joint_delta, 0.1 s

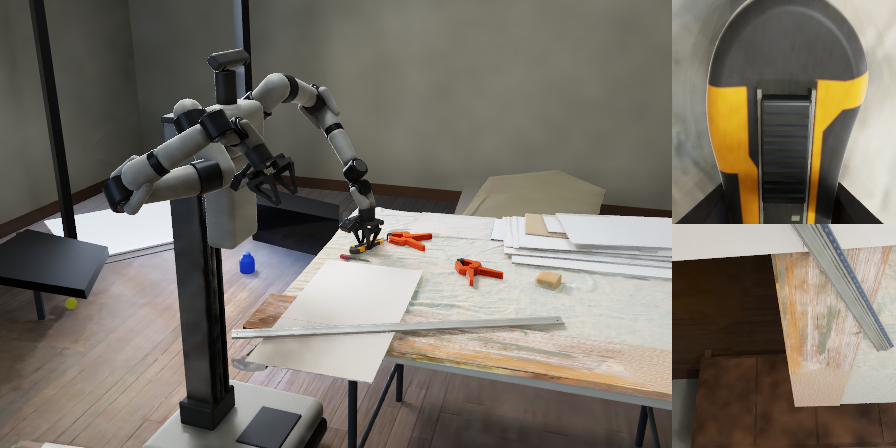R joints 52 76 113 -141 15 -68 -86, 279 -259 353, 58 -1 -81, 2 100 1, 89. L joints -42 74 -76 -107 -25 7 -46, 307 304 17, -1 -1 -100, -92 40 0, 35. Camera 925 -1648 836, -33 88 -34, 94 35 0

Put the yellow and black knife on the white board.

R500499498504498495501500 L500498501503501504496465
